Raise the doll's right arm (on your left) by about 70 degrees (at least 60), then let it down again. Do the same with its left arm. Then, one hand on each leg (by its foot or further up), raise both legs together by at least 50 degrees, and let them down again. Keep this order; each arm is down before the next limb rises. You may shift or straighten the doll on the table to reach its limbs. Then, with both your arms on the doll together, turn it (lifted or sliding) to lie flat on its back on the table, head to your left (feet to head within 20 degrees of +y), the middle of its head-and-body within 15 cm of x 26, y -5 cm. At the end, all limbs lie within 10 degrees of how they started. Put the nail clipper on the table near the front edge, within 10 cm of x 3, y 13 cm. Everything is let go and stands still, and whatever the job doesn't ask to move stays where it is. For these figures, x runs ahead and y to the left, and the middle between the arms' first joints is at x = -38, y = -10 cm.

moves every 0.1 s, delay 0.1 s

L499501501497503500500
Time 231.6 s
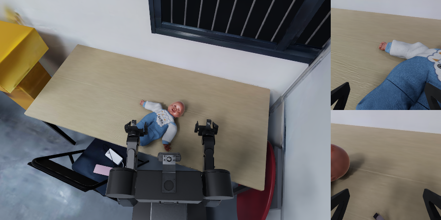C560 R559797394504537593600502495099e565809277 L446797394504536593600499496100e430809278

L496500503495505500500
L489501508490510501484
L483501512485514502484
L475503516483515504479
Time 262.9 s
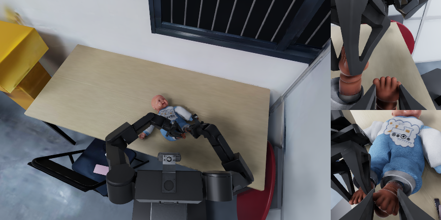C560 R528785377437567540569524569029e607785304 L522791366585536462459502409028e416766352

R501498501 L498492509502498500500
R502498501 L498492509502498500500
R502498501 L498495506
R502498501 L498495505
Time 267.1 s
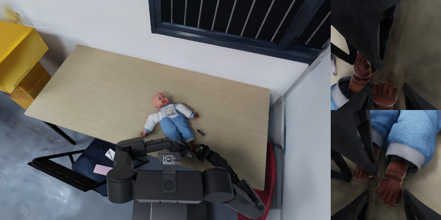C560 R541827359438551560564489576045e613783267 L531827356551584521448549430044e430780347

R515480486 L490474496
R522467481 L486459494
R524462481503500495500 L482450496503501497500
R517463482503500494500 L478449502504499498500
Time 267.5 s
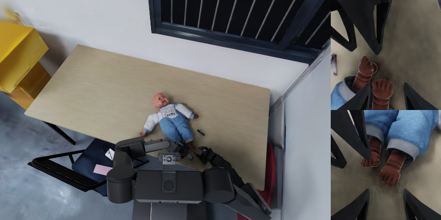C560 R546822352439554559565491575045e617777262 L528819351550585517446546429044e427780346

R500470489504500494500 L468455506502494495500
R494481495503500492500 L461462507500491491500
R488486502504501493500 L445479513496484490500
R484488503504501494500 L440492515494480488500
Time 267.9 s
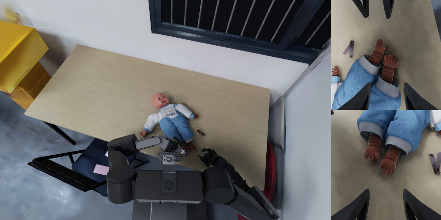C560 R549816347448560561566483573045e620772258 L517804354554581521457548424044e415776344

R480489502503501496500 L439500512492479488500e436501445
R481487504504500495500 L438499514493479488500e442496445
R483487506504501494500 L441495517493478487506
R482487505504501494500 L438496516493478489506
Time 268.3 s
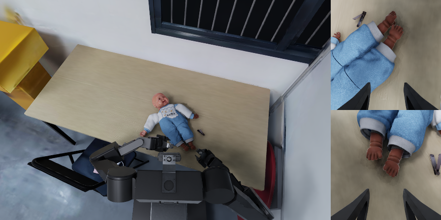C560 R545817347457566562566476571045e616777258 L497805359562573527490541409045e392775326

R481487505504501495500 L439497517494478489505
R482488504504501495500 L439497515493479489500
R483488505504501495500 L438499516493479490500
R483488505503501495500 L435502520493478491500
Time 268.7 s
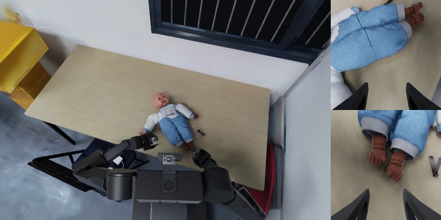C560 R540817347467570564565468569045e610784259 L477804365568564536524527407050e377768309

R484487506504501494500 L433505521491477492500
R483487506504501495500 L429509524490476493500
R483488505503501495500 L432514525492477493505
R484489505504501494500 L435521525492478494505e491488479
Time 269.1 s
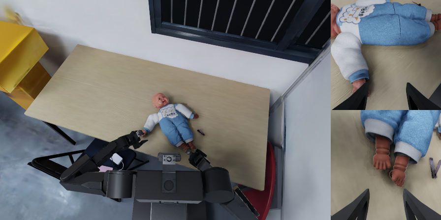C560 R536817347477573564563461567045e603790261 L457803370568557547553508415051e368760298

R484488506504501495500 L457531521494485498500e501505490
R483490504503501495500 L475535519498492502500
R485489506504501494500 L491528514499496501500
R485489505503501495500 L497522509
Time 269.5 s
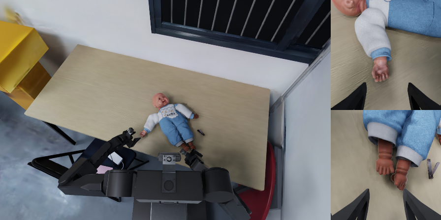C560 R532816347487574566560453565045e596796264 L446813376563557553565499424055e368760294

R488489505503501497500 L493510509
R491489506504500499500 L491504508
R496491505503500500500 L491501508
R498492505e496502502 L492501507
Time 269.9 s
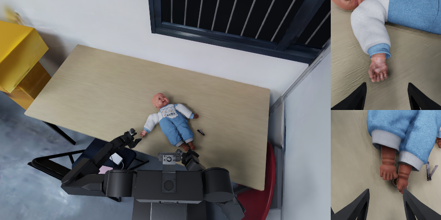C560 R528816347492575566559450564045e591799265 L446816376562557553566498425055e370763295

R498491506 L492501507
R499491506503500501500 L491501507
R501492505 L493501505
R502493505 L495501503
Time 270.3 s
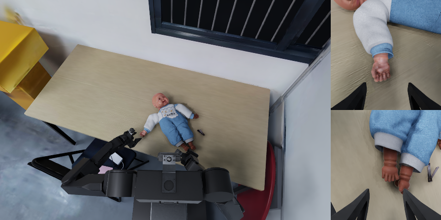C560 R527815347491574566558450564045e590800265 L445817377562557554566499425055e370763295

R502495504 L497500502
R502497503 L497499502
R502499501 L498500501
L498500501
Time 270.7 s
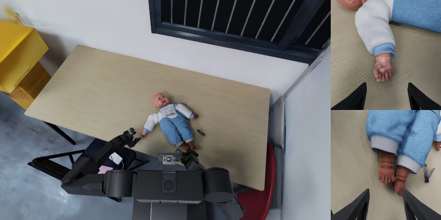C560 R527814348491573567559449563045e590800266 L445817378561558554567499426055e370763295

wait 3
R499505504 L503504504
R498510509500501500500 L506509508
R498519516 L513517514500501499500
R497527520 L521523516499502499500
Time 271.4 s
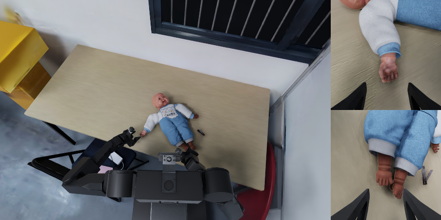C560 R527814350490572569558448562045e590800267 L445818381560558555567501426055e371765297

R498526518498502499500 L519521514
R500522514498502499500 L514515510
R500519512 L510514506
R501518512 L511513506
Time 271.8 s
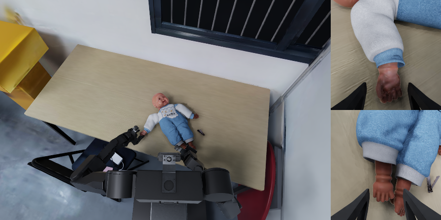C560 R526821356491572569559448562045e588801270 L450825386561558554566501425055e376771302

R501515510 L512510505499501498495
R500512506 L510507503500501498495
R499509502 L506504501500500499494
R499507502 L505502499499501500494
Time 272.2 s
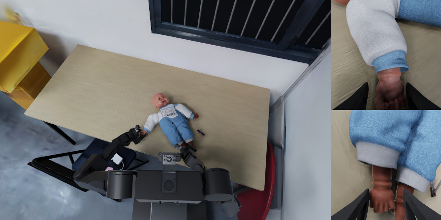C560 R527824359492572569559447562045e587802272 L452828388561558554566500425049e379774304

R500506502498501500495 L506501498499501499494
R499506501498501500495 L505501499500500499494
R500505502499501500494 L505501499500500499494
R499505502499501500494 L504501498499500499494
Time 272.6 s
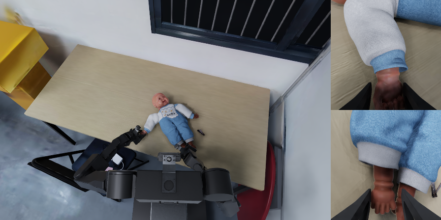C560 R527825359492572569559448562040e587802272 L453828388562558553565500424040e379774304

R500505502499501499494 L502501499499500500494
R500504502499500500494 L501500499500500500494
R500503502500500500494 L501500499500500500494
R501501501500500499494 L501500499500500500494
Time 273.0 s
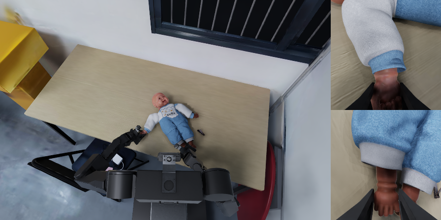C560 R526826360492573568559448562031e586802273 L453828388562558553565500424032e379774304

R501501500500500500494 L501499500500500500494
R501501500500500500494 L501499500500501500494
R501501500500500499494 L501499499500501500495
R501501500500500499495 L500500499500500500507
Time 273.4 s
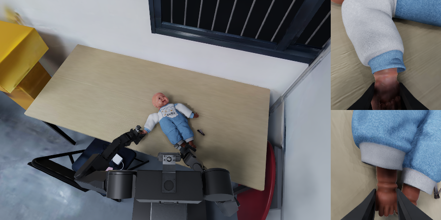C560 R526826360492573568559448562027e586802273 L453828388562558554566500424031e379774304

R500501500500500500495
R500501500500500500507
hold
hold
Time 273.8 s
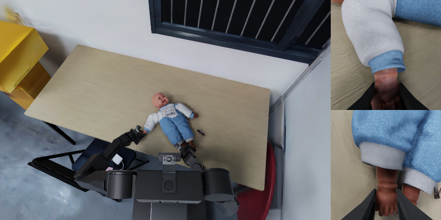C560 R526826360492573568559448562026e586802273 L453828388562558554566500424031e379774304

R499500505500499500500 L498499501500499500500
R498499510500497500500 L496499503500498500500
R497498524500494500500 L491497507500494500500
R494497534500492500500 L486496510500492500500
R494497545501489499500 L486495510501490499500
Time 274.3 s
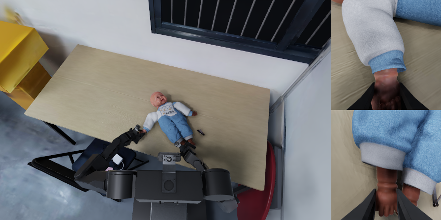C560 R525826366489573567556449565026e587802279 L451828390558558557570500428031e379775304

R494497548501487500500 L486497510501488499500
R498497551501487499500 L491498507500486499500
R502499551501487498500 L497497506500486499500
R506501551501486498500 L504496502501486498500
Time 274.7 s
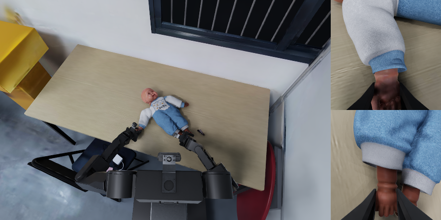C560 R522825384475573564543449575026e589799299 L444828395546559567582501443031e380777302

R509501551500485498505 L508496499501486499500
R513502550500485498500 L517495495501485499500
R517502550500484498500 L524495492501484498500
R524504547499483497500 L537495485501483496500
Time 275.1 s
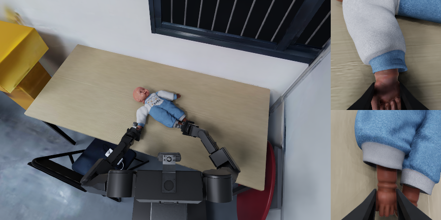C560 R522824403459571557524449582026e592789318 L444828396527559576594503465031e387785299

R530504546500482496500 L547495481501482496500
R535506537499484496500 L557496475501484495500
R538507530498486496500 L561496473501487495500
R534508520499489497500 L557497474500490495500
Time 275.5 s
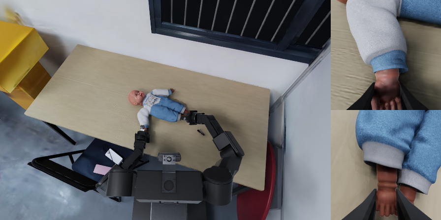C560 R529823419444571543500448585026e596773336 L456828391502557582600504494031e404798295

R531508514499491496500 L552498476500492495500e554524487
R523508506499494497500 L538498482500496497500e539516487
R517507502498497497500 L527501486499498497500
R509507498 L512502493
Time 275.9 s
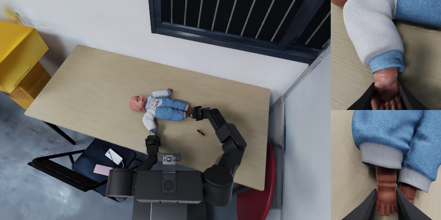C560 R537824424440571536489448584026e596763343 L470827384494557582600501506031e422806292

R506506497 L507501495
R505505497 L505502496
R504504497 L505502496
R505504497 L505502496
R504504497 L505502496
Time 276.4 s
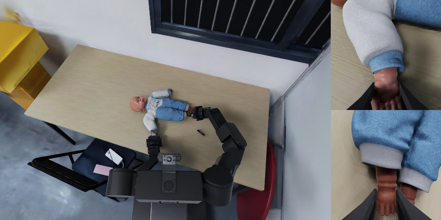C560 R538824424440572535488448585025e596763344 L472827383494557582600501507031e423807291

R504503498 L505501497
R504502498 L504501498
R503502499 L504501498
R502501499 L502500499
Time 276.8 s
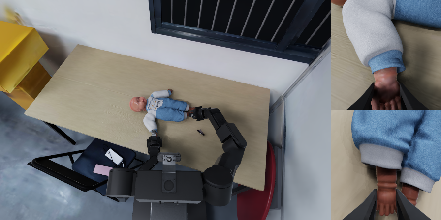C560 R539825424440572535488449585025e596762344 L472827382495557582600500506031e423807291

hold
hold
hold
R501500500500500500523 L500500500500500500525
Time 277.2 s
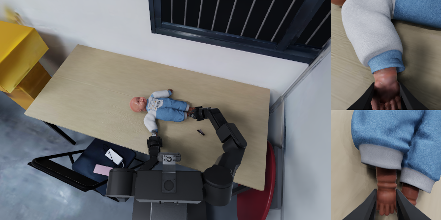C560 R539825424441572535488449585025e597762344 L473827382495557582600500506031e424807291

R501500500500500500523 L500500500500499500525
R499500499500500500516 L497499501500499500516
R495500499 L497497503
R493499499 L496497503
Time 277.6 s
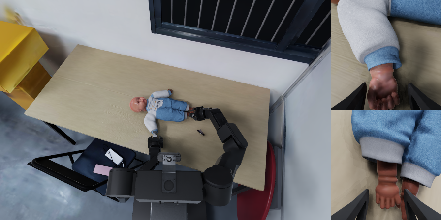C560 R541825424442573536488449585047e597762343 L474828381496558581600500505055e424807290

R494499500 L496498503
R495499500 L497499502
R500494498 L498494499
R503489496 L498488497
R508476491 L500470493
R517464488 L502454489503500498500
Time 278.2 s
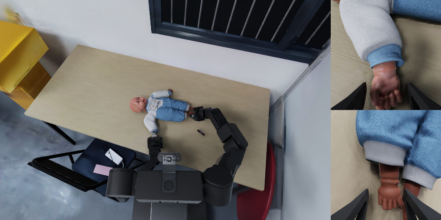C560 R540824423442574534487450586047e599762342 L473827380494560580600502506055e424807291

R524460483501504502500 L497445488504502497500
R523464477498507504500 L489445490504502498500
R518481466493514507500 L467451499507503500500
R517493462489522509500 L454458507508504499500
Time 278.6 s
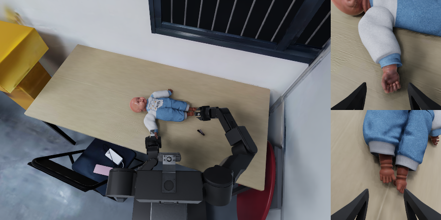C560 R549810416443573537498453588047e609761333 L471812375496560580600500505055e419805291

R516503458487524510500 L438464511508502501500e442474494
R517506459487524510500 L438464512508502501500e444471490
R519502462488524510500 L442466510507503500500
R519501462488524509500 L442468508507503501500
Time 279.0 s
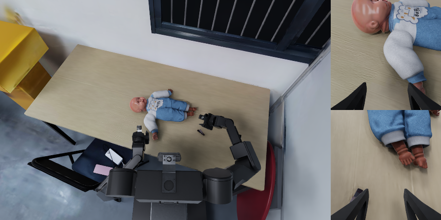C560 R555811401446573543536474590047e614772313 L451802380502555584600498500055e400796290

R517502461487523508500 L439469507507502503500
R513501461488521509500 L443470507506503502500
R508499471492515506500 L443470507506503502500
R506499480495509503500 L441471508506502503500
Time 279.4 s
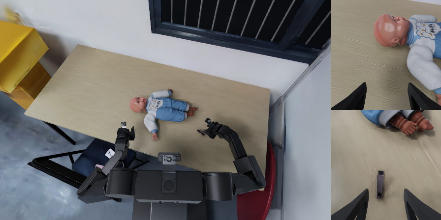C560 R561813387452575546566496575047e617777296 L430792385507549587600496494055e381781284

R502495492499504502500 L441477508504501504500
R501494498 L438483510502500504500
R501498498 L447492508500498503500e486475486
R501499498 L457496506500497504500e492485490
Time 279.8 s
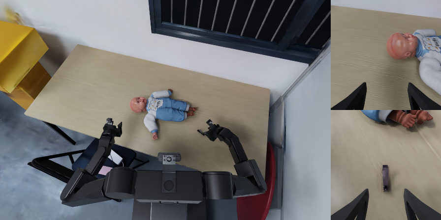C560 R562812384453575547571500571047e618777291 L413781388512542590599498488055e370766278

R502499498 L477502504
R502499498 L486507501
R502500498 L490504501
L491504501
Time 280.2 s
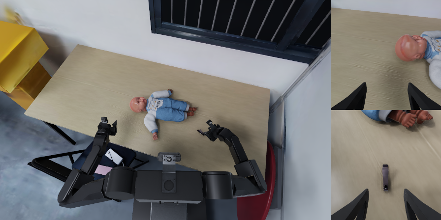C560 R562812384453575547571500571047e618777291 L407780389511542590599499489055e369764275

L491504501
L491504501
L493503501
L495501501
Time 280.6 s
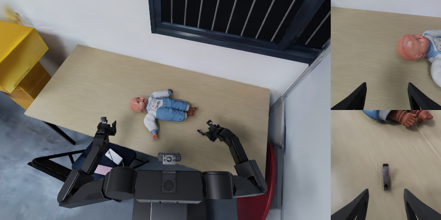C560 R562812383453575547571500571047e618777291 L405781389510542590599499489055e369763275

L498500500
hold
hold
hold
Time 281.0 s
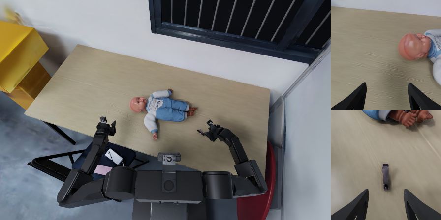C560 R562812383453575547571500571047e618777291 L404781389509543590599500490055e368763275

R497506503
R495511506500499500500
R490522510500498501500
R486531514
R483531514498499502500
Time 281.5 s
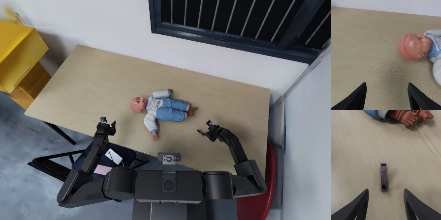C560 R562816385453574548570497572047e617778292 L404781389509543590599500490055e368763275

R485527512
R491521511
R492519509
R491514507499500501495
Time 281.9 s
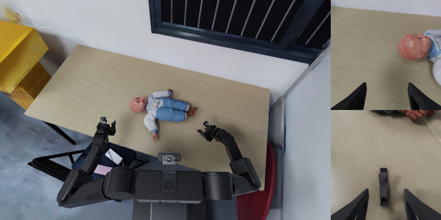C560 R559825388452574547569498572047e613782295 L404781389509543590599500490055e368763275

R492510506499500501495
R493505506500499501492
R494503505500499501492
R494502505499500500492
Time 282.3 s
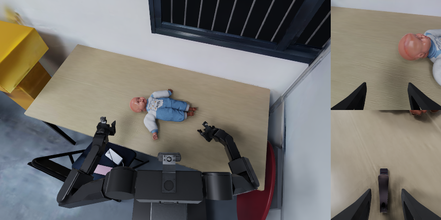C560 R558828389452574547569499573038e611783296 L404781389509543590599500490055e368763275

R494502504499500500492
R493501504500500501492
R495501503500500501492
R498502501500500500492
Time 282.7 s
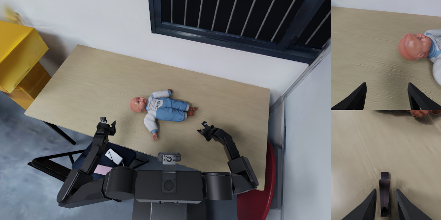C560 R557828390451574546568500573025e611783297 L404781389509543590599500490055e368763275

R500501501500500500492
R499500501500500500492
R499499501500500500493
R499499500500500500495
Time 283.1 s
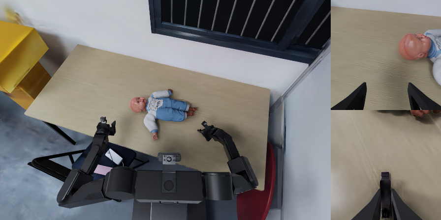C560 R557829390452574546569500573012e611784298 L404781389509543590599500490055e368763275

R499500500500500500495
R500500500500500500495
R495492499500499500495
R491485499500499500505
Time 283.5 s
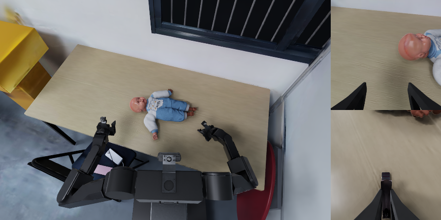C560 R557829390452575546569500573010e610784298 L404781389509543590599500490055e368763275

R479468497501498501500
R466450497502496501500
R449445498504494502500
R439449498505493502500
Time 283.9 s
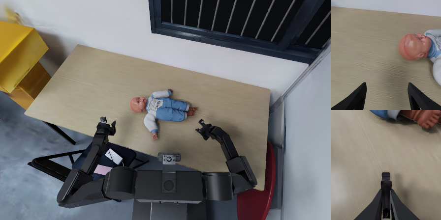C560 R550819389453577543568501573010e608785300 L404781389509543590599500490055e368763275

R426468491504491503500
R419481488503491503500
R419491488501492501500
R420491489502492502500
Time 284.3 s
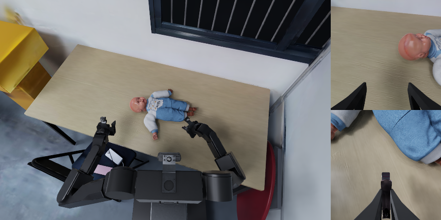C560 R523810387449576540562501579010e596792308 L404781389509543590599500490055e368763275

R422492490502492502500
R424495489501493501500
R424497490500493501500
R425499490499493501500
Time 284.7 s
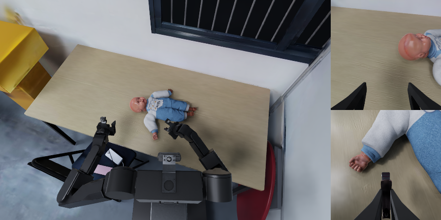C560 R492808384444574537554499584010e575798317 L404781389509543590599500490055e368763275

R427502491500494500500
R427503491499494499500
R433513491498494500500e455493518
R440521494499495500500e462491517
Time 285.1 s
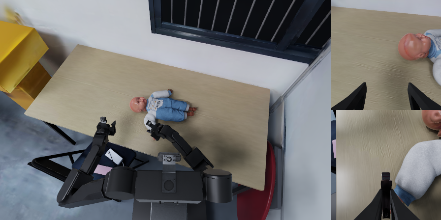C560 R462807381440573532547500588010e554799324 L404781389509543590599500490055e368763275

R462539496499498497500
R477550497498500497500
R488548496498500497500
R495543495497500497500e498499502
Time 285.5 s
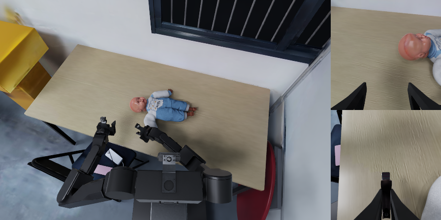C560 R447818381438572531544498590010e544797328 L404781389509543590599500490055e368763275

R499531494497500498500e502498503
R503522496
R505509502
R505504503
